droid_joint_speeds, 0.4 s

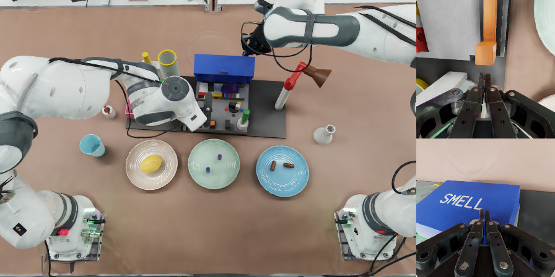R joints 20 21 12 -108 23 143 21, 560 -107 194, 5 41 -91, -6 -91 -42, 0. L joints -44 13 -9 -135 25 155 21, 348 115 85, 20 -1 -98, -98 7 -20, 0. Camera -81 26 1034, 34 1 -94, 0 -100 -1

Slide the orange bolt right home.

[0.20, -0.15, -0.03, -0.29, -0.27, 0.09, 0.36, 1.00, 0.00, 0.00, 0.00, 0.00, 0.00, 0.00, 0.00, 1.00]
